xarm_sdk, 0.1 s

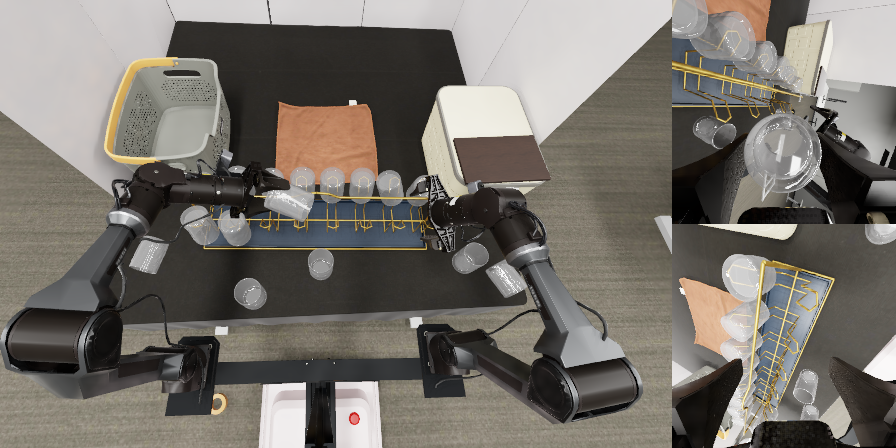R 284 -241 230, 35 23 -91, -90 -19 -40, 97. L 316 84 287, 16 -86 -48, 17 -45 88, 66. Camera 0 0 850, 40 -6 -92, -5 -100 4
right.set_servo_cartesian([283.5, -241.2, 230.0, -156.4, 8.0, -74.4])
right.set_gripper_position(824)
left.set_servo_cartesian([316.4, 83.6, 286.9, 118.7, 4.2, 12.8])
left.set_gripper_position(560)

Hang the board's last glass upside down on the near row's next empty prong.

right.set_servo_cartesian([273.0, -274.7, 211.7, -161.0, 2.4, -74.7])
right.set_gripper_position(831)
left.set_servo_cartesian([317.7, 87.5, 282.8, 121.3, -1.3, 10.2])
left.set_gripper_position(467)
